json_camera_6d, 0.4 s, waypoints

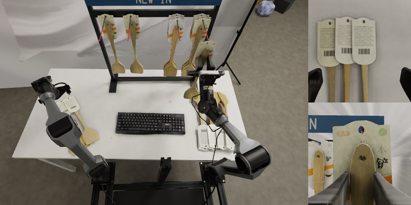R 228 -200 756, 1 -98 18, 100 1 0, 27. L -541 -30 958, -19 22 96, 81 -52 28, 99. Camera 1016, 0 -51 -86
{"right": {"position": [0.228, -0.200, 0.756], "rotation": [0.005, -0.176, -0.984, 1.000, 0.007, 0.003], "gripper": 0.027}, "left": {"position": [-0.541, -0.030, 0.958], "rotation": [-0.558, -0.826, 0.084, 0.808, -0.517, 0.281], "gripper": 0.099}}

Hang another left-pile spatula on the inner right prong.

{"right": {"position": [0.230, -0.203, 0.748], "rotation": [-0.003, -0.144, -0.990, 1.000, 0.004, -0.004], "gripper": 0.000}, "left": {"position": [-0.547, -0.028, 0.957], "rotation": [-0.552, -0.830, 0.082, 0.810, -0.511, 0.288], "gripper": 0.100}}
